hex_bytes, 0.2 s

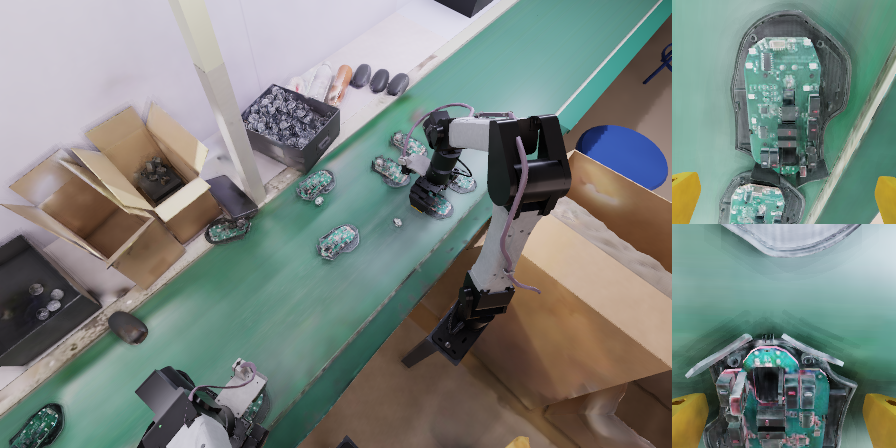R 250 798 515, -1 100 -1, 66 1 75, 79. L -193 751 -17, 1 100 -1, 88 -1 -48, 90. Camera 811, 0 88 47, 100 0 0

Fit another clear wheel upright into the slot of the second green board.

83381971F7C58457EB2508008008008008008000D6
